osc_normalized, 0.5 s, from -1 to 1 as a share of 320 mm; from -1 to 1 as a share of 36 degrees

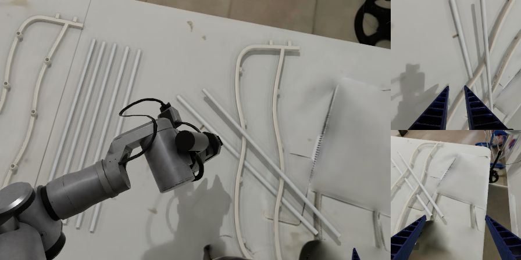R 246 -318 152, 80 21 -56, 25 -97 -1, 103. L 389 74 89, 31 -21 -93, 60 -72 36, 28. Camera 134 47 1162, 27 6 -96, 21 -98 0

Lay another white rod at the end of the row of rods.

[0.000, 0.000, 0.000, 0.000, 0.000, 0.000, -1.00, 0.035, -0.319, 0.015, -0.149, 0.047, 0.247, 0.43]
